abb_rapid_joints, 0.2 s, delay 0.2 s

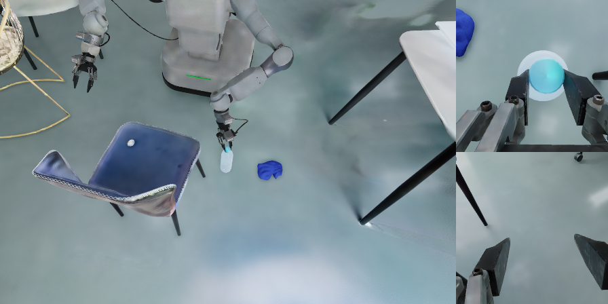R joints 31 1 -65 119 116 -28 44, 540 -416 530, 76 -12 -64, -15 -99 0, 66. L joints -1 -42 63 -94 -134 -5 -69, 522 283 219, 34 25 -91, 58 -82 -1, 30. Camera 1358 371 1610, -51 -5 -86, -19 98 6
T_ROB_R: MoveAbsJ [31.2,0.5,-65.4,118.9,115.7,-27.7,44.2], vmax, fine, tool0;
T_ROB_R: g_MoveTo 66.0;
T_ROB_L: MoveAbsJ [-1.0,-42.2,63.5,-93.7,-133.9,-5.3,-68.7], vmax, fine, tool0;
T_ROB_L: g_MoveTo 30.1;

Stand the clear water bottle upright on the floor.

T_ROB_R: g_MoveTo 67.1;
T_ROB_L: MoveAbsJ [-1.0,-42.4,63.5,-93.7,-133.9,-5.3,-68.7], vmax, fine, tool0;
T_ROB_L: g_MoveTo 61.3;
